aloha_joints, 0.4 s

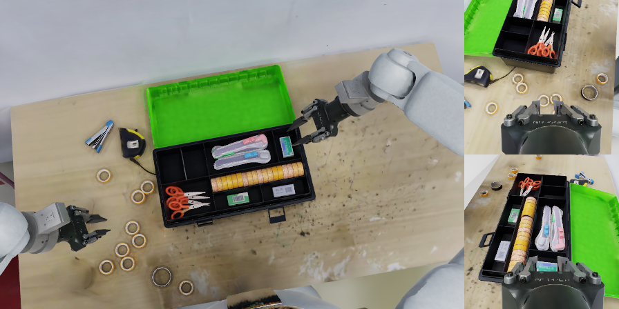R joints -2 33 -61 82 31 1 -59, 436 -187 154, -7 64 -77, 99 10 0, 35. L joints -57 3 124 -116 -29 21 46, 307 273 177, 10 -44 -89, -98 -20 0, 23. Camera 95 28 1340, 26 -5 -96, -19 -98 0
[-0.987, 0.045, 2.162, -2.031, -0.506, 0.372, 0.803, 0.23, -0.035, 0.577, -1.063, 1.431, 0.549, 0.019, -1.034, 0.34]

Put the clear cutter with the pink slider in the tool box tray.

[-0.987, 0.045, 2.162, -2.031, -0.506, 0.372, 0.803, 0.22, -0.106, 0.495, -0.985, 1.326, 0.579, 0.191, -1.139, 0.34]
